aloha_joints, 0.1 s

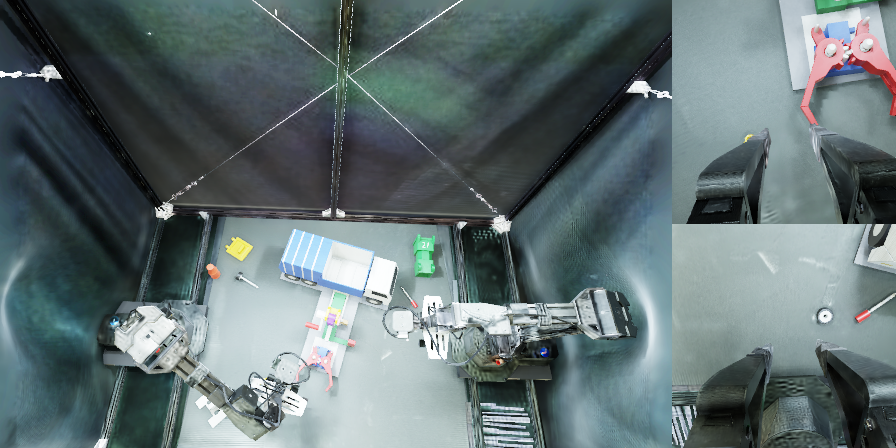R joints 0 -32 39 0 71 2, -6 -241 191, 0 17 -98, 100 0 0, 32. L joints -36 18 15 34 74 -120, -117 113 85, 55 -17 -81, -34 -94 -4, 31. Camera -218 11 1257, 44 -2 -90, 3 -100 3
[-0.626, 0.310, 0.259, 0.601, 1.286, -2.099, 0.50, 0.006, -0.554, 0.687, 0.000, 1.245, 0.030, 0.51]

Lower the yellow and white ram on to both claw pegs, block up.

[-0.656, 0.382, 0.151, 0.544, 1.443, -2.247, 0.51, 0.006, -0.554, 0.687, 0.000, 1.245, 0.030, 0.50]
